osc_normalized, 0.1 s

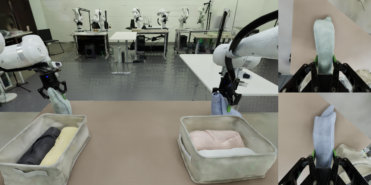R 581 -452 89, -23 8 -97, -85 -50 16, 63. L 634 439 103, -12 -22 -97, 47 -87 14, 54. Camera -101 -14 556, 88 1 -48, 0 -100 0

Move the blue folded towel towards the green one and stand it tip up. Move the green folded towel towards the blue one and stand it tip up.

[0.000, 0.011, 0.049, 0.000, 0.000, 0.000, 0.48, 0.001, -0.012, 0.053, 0.000, 0.000, 0.000, 0.65]
